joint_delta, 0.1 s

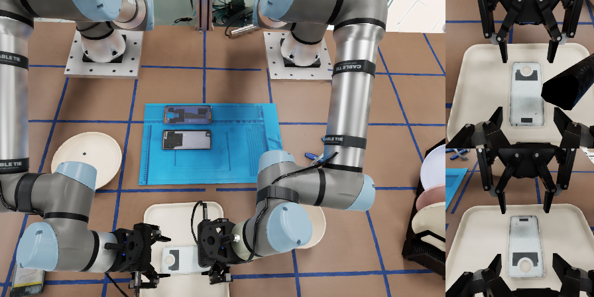R joints 89 -42 74 -119 -50 -94, 748 -94 52, -2 64 -76, 100 2 -1, 78. L joints -99 -139 -68 -56 62 78, 746 -3 56, 2 -47 -88, -100 -3 0, 78. Camera 853 -12 814, -48 7 -88, 4 100 7

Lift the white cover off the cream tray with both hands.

R500504500495500500501 L500496497506500500501
